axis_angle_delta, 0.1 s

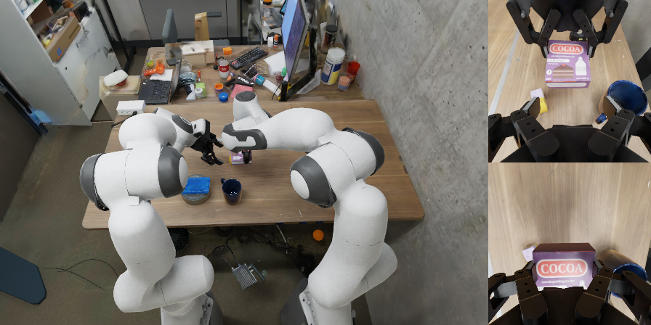R 546 8 166, -1 0 -100, -100 0 1, 65. L 542 112 182, -1 -68 -73, -100 0 1, 85. Camera -185 45 1152, 57 -2 -82, -5 -100 -1

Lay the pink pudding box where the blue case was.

right rotation: -0.26 -0.22 0.94 0.1; gripper: 2.4
left position: 0.3 -0.8 0.6; rotation: -0.95 -0.25 -0.17 2.4
